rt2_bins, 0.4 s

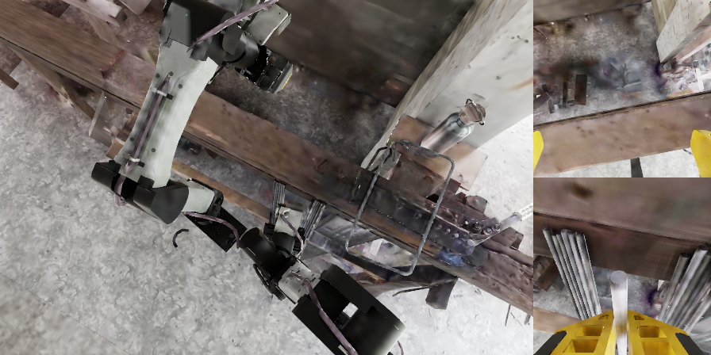R 142 64 -4, 78 33 -53, 42 -91 5, 5. L 277 281 309, 50 2 -87, 3 -100 -1, 94. Camera -24 6 874, 22 19 -96, 65 -76 0

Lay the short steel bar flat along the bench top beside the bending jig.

0 132 133 144 128 129 125 255 128 128 128 128 128 128 0
